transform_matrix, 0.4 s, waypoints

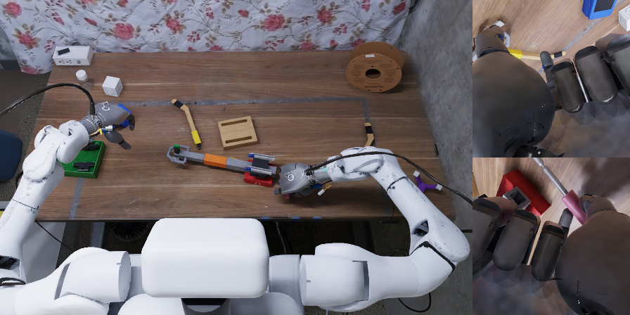R 395 -205 37, 26 -4 -97, -27 -96 -4, 12, tips -49 -153 231, -48 -174 232, -23 -145 131, -4 -146 130, 13 -153 123. L 493 300 211, 0 -2 -100, 100 1 0, 55, tips -66 141 220, -66 206 219, -29 158 121, -10 158 117, 5 162 110. Camera -166 -42 1252, 50 1 -87, 1 -100 0
right matrix: 0.928 -0.269 0.256 0.395 -0.269 -0.962 -0.036 -0.205 0.256 -0.036 -0.966 0.037; gripper: 0.012; thumb: -0.049 -0.153 0.231; index: -0.048 -0.174 0.232; middle: -0.023 -0.145 0.131; ring: -0.004 -0.146 0.130; little: 0.013 -0.153 0.123
left matrix: -0.007 1.000 -0.003 0.493 1.000 0.006 -0.022 0.300 -0.022 -0.004 -1.000 0.211; gripper: 0.055; thumb: -0.066 0.141 0.220; index: -0.066 0.206 0.219; middle: -0.029 0.158 0.121; ring: -0.010 0.158 0.117; little: 0.005 0.162 0.110

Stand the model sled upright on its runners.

right matrix: 0.939 -0.226 0.260 0.295 -0.225 -0.974 -0.034 -0.127 0.261 -0.027 -0.965 0.080; gripper: 0.000
left matrix: 0.078 0.997 -0.015 0.494 0.989 -0.080 -0.128 0.159 -0.128 -0.005 -0.992 0.158; gripper: 0.057; index: -0.066 0.205 0.219
